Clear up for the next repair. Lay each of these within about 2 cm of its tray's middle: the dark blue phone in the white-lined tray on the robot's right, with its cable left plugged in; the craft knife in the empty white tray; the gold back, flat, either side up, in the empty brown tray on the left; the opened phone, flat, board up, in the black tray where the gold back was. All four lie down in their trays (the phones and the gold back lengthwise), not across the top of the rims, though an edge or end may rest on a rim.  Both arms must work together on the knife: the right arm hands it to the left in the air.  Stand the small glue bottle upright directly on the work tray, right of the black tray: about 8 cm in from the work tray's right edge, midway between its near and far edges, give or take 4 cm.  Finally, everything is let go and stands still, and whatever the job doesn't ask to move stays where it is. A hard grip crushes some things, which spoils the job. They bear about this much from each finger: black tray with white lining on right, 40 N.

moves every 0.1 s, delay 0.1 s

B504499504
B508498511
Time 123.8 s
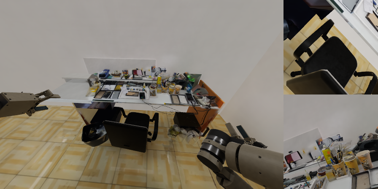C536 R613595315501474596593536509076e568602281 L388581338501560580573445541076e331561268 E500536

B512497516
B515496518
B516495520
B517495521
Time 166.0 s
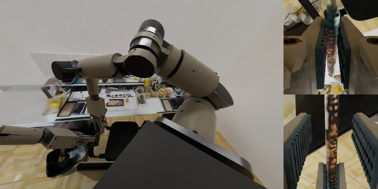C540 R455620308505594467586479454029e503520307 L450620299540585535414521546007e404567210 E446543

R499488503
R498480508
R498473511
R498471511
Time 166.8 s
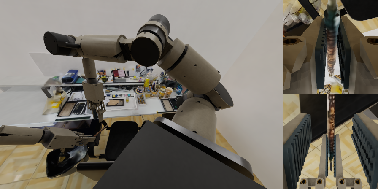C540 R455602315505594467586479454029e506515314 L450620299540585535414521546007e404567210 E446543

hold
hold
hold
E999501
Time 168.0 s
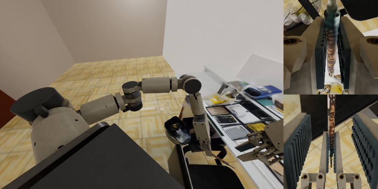C542 R582604277466594498447479418029e577517226 L566622283531585458553521582007e482570337 E541543

hold
hold
B500500495
B500500489
B499500485
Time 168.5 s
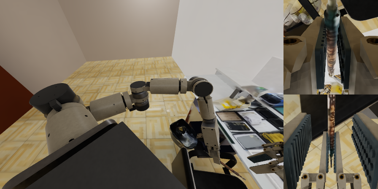C541 R589603269466594501440479423029e579516218 L573622276528585455560521577007e494570337 E546543

B499500481
B499500480
B499500479
B498500479
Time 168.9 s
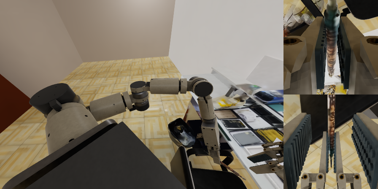C541 R589603268466594501439479423029e579516218 L574622275527585455561521577007e495570337 E546543

B498500479
B498500479
B498500479
B498500479
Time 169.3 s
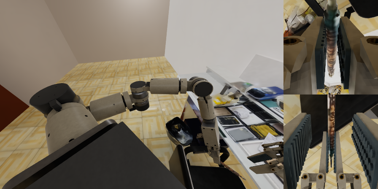C541 R585604269466594501440479423029e576517219 L570623277527585455561521577007e491570338 E546543

B497499479
B497499479
B497499479
B498500479
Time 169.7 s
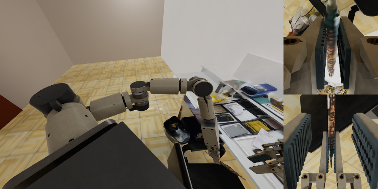C541 R588597264466594502439479424029e578510214 L573616271527585454561521576007e495564333 E546543

B498500479
B498500479
B498500479
B497499479
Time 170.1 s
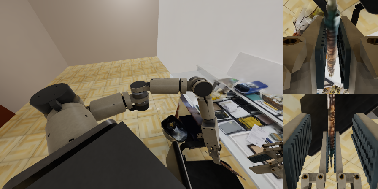C541 R588597264466594502439479424029e578510214 L573616272527585454561521576007e495564333 E546543

B497499479
B497499479
B498499479
B498500479
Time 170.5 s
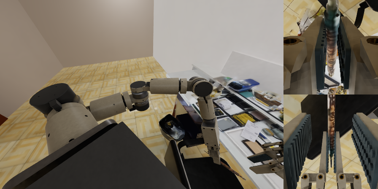C542 R587603267466594501440479423029e578516217 L572622275528585455560521577007e492570335 E546543

B498500479
B498500479
B498499479
B497499479
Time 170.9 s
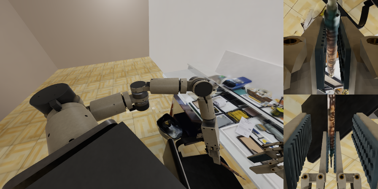C541 R586596269466594501439479423029e576510218 L570615276527585455561521577007e492563337 E546543

B497499479
B497499479
B498500479
B498500479
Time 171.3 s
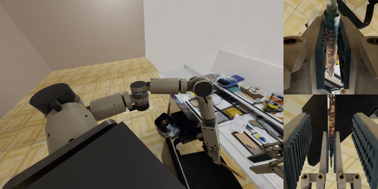C541 R586596269466594501439479423029e576510218 L570615276527585455561521577007e492563337 E546543

B498500479
B498499479
B498499479
B498499479
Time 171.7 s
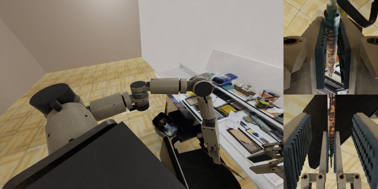C541 R586596269466594501439479423029e576510218 L570615276527585455561521577007e492563337 E546543

B497499479
B497499479
B497499479
B498500479
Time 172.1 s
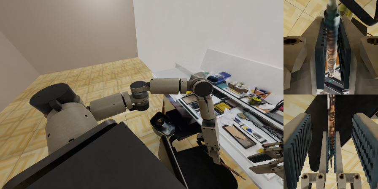C541 R585603262466594501440479423029e575516212 L569622270527585455560521577007e491570330 E546543

B498500479
B498500479
B498499479
B498499479
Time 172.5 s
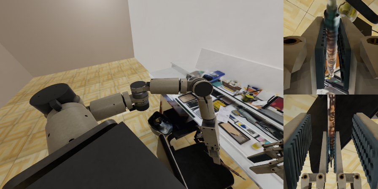C541 R584603263466594501440479423029e575516212 L569622270528585455560521577007e490570331 E546543

B498499479
B498499479
B497499479
B497499479
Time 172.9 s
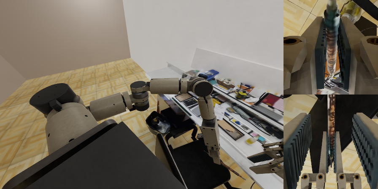C542 R586601266466594501439479423029e576515216 L570620274527585455561521577007e492568335 E546543

B497499479
B498499479
B498499479
B498499479
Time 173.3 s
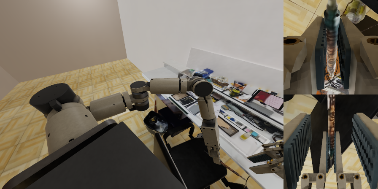C542 R586601267466594501439479423029e576515216 L570620274527585455561521577007e492568335 E546543

B498499479
B498500479
B498500479
B498499479
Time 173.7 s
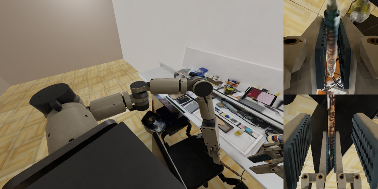C542 R586601267466594501439479423029e576515216 L570620274527585455561521577007e492568335 E546543

B498499479
B498499479
B498499479
B497499479
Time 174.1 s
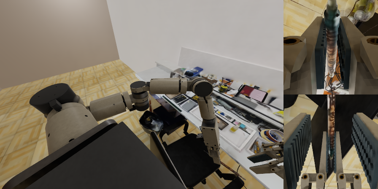C541 R585596268466594501439479423029e576509218 L570615275527585455561521576007e492563337 E546543

B497499479
B498499479
B498499479
B498499479
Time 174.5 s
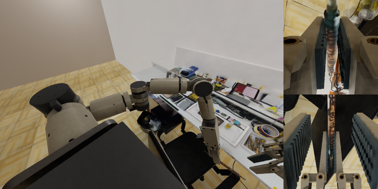C541 R585596268466594501439479423029e576509218 L570615275527585455561521576007e492563337 E546543

B498499479
B498499479
B498499479
B498499479
